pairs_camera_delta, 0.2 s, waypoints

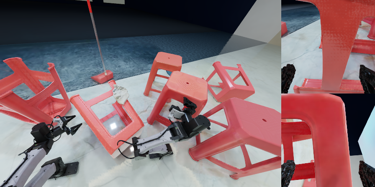R 260 64 582, 3 -70 71, 21 -69 -69, 94. L -479 204 687, 60 -40 69, 77 53 -36, 94. Camera 879, 8 -69 -72

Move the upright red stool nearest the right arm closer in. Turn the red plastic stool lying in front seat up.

R: position x=+9 y=-2 z=-7 rotation rx=+0.7 ry=+8.7 rz=-3.1 | L: position x=+7 y=-1 z=-5 rotation rx=+2.0 ry=+1.5 rz=+2.1
